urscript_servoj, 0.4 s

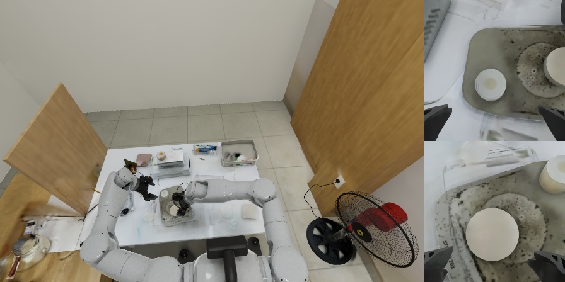R joints -3 -86 -13 -84 88 46 1, 377 210 95, 8 49 -87, 98 -17 -1, 71. L joints 14 -22 -12 -71 -25 15 -76, 472 354 132, 15 -45 -88, -95 -31 -1, 78. Camera -76 45 1201, 64 -4 -76, -8 -100 -1
servoj([-0.0523, -1.4941, -0.2222, -1.4748, 1.5329, 0.8002, 0.0106]) # right
rq_move(24) # right
servoj([0.2459, -0.3883, -0.2105, -1.2327, -0.4396, 0.2699, -1.3350]) # left
rq_move(4) # left

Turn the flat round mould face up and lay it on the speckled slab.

servoj([-0.1083, -1.6028, -0.2918, -1.3339, 1.5028, 0.7184, 0.0287]) # right
rq_move(0) # right
rq_move(1) # left
